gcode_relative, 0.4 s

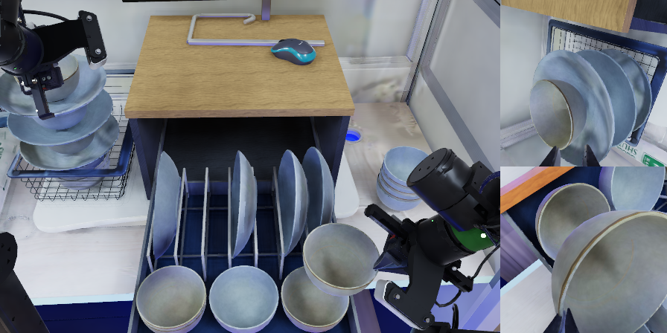R 83 -201 205, 25 42 -87, 42 76 49, 2. L 336 267 378, 71 -4 -70, -69 -22 -69, 18. Camera -255 10 741, 71 -5 -70, -6 -100 1

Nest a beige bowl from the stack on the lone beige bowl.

T1 G91 G1 X-5.1 Y20.7 Z-35.0 A-0.1 B1.3 C-1.5 S0.0
T2 G91 G1 X33.3 Y53.8 Z-20.3 A8.0 B1.4 C-0.7 S18.9
